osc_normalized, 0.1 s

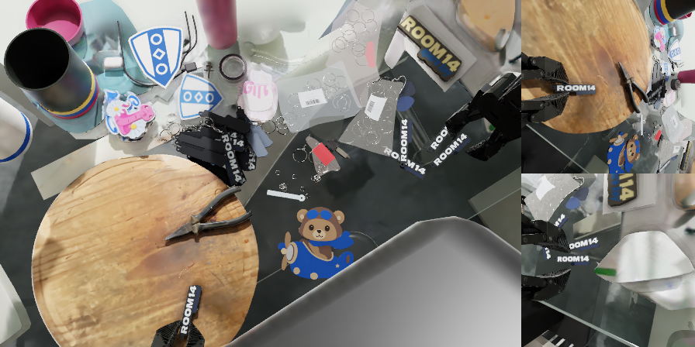R 187 -404 34, -6 25 -97, -97 -23 0, 30. L 149 151 37, 47 -40 -79, -65 -76 -1, 15. Camera 158 5 972, 16 -9 -98, -49 -87 0

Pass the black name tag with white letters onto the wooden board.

[0.004, 0.001, -0.031, 0.000, 0.000, 0.000, 0.38, 0.003, -0.007, 0.001, -0.003, -0.001, -0.004, 0.29]
